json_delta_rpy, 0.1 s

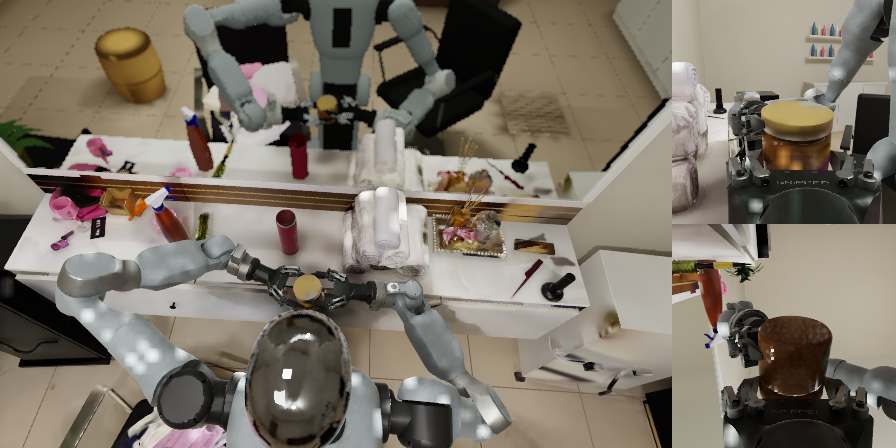R 320 42 165, -10 97 23, -99 -11 4, 76. L 317 33 123, -31 -94 -14, -95 32 1, 75. Camera -103 -40 1176, 53 1 -85, 6 -100 2

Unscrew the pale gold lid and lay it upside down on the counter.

{"right": {"position": {"x": 0.2, "y": 0.1, "z": -0.5}, "grip": 0.34}, "left": {"grip": 0.34}}
